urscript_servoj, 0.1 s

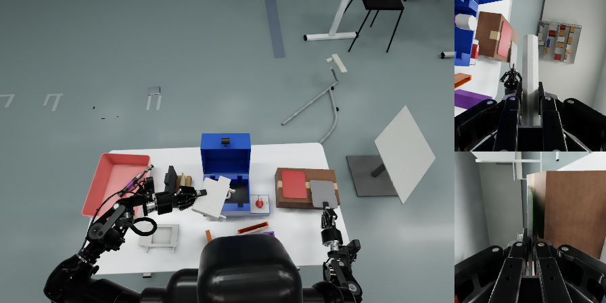R joints -29 -23 83 94 -51 -6 21, 348 -410 109, 98 -10 -15, -15 2 -99, 6. L joints -26 51 -58 -103 11 -41 19, 346 88 293, 26 -94 -22, 17 -18 97, 19. Camera 32 2 1157, 49 -1 -87, -3 -100 -1
servoj([-0.5116, -0.3959, 1.4521, 1.6433, -0.8853, -0.1013, 0.3724]) # right
rq_move(238) # right
servoj([-0.4500, 0.8915, -1.0198, -1.7966, 0.1852, -0.7227, 0.3331]) # left
rq_move(199) # left

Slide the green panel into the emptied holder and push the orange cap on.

servoj([-0.5658, -0.4442, 1.4977, 1.7569, -0.8521, -0.1123, 0.3226]) # right
rq_move(255) # right
servoj([-0.5061, 0.8797, -0.9798, -1.8142, 0.0781, -0.6580, 0.4089]) # left
rq_move(255) # left
